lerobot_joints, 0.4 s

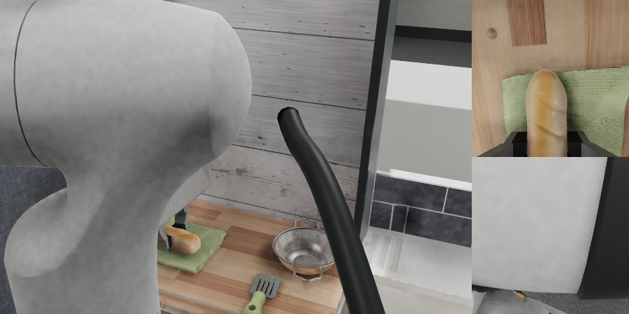R joints 19 19 -6 -161 -47 171 18, 290 95 27, -6 -17 -98, 100 -7 -5, 27. Camera -254 -236 463, 83 35 -44, 39 -92 0
{"j1.pos": 19.0, "j2.pos": 18.5, "j3.pos": -6.3, "j4.pos": -161.1, "j5.pos": -46.6, "j6.pos": 170.9, "j7.pos": 18.4, "grip.pos": 35}

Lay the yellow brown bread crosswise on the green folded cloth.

{"j1.pos": 19.0, "j2.pos": 19.0, "j3.pos": -6.2, "j4.pos": -160.7, "j5.pos": -46.6, "j6.pos": 170.8, "j7.pos": 18.0, "grip.pos": 60}
